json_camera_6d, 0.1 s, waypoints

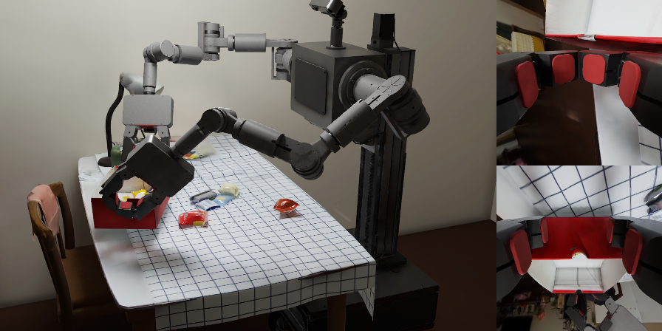R -369 28 2089, -1 99 -16, 100 1 -6, 106. L -417 137 1782, -71 59 39, 71 61 36, 1. Camera 851, 0 -94 -34
{"right": {"position": [-0.369, 0.028, 2.089], "rotation": [0.057, 0.158, 0.986, 0.998, 0.005, -0.059], "gripper": 0.106}, "left": {"position": [-0.417, 0.137, 1.782], "rotation": [0.026, -0.535, 0.844, 0.706, 0.608, 0.364], "gripper": 0.001}}

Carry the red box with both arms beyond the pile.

{"right": {"position": [-0.368, 0.029, 2.086], "rotation": [0.048, 0.164, 0.985, 0.999, 0.006, -0.050], "gripper": 0.106}, "left": {"position": [-0.417, 0.134, 1.786], "rotation": [0.017, -0.553, 0.833, 0.707, 0.596, 0.380], "gripper": 0.000}}
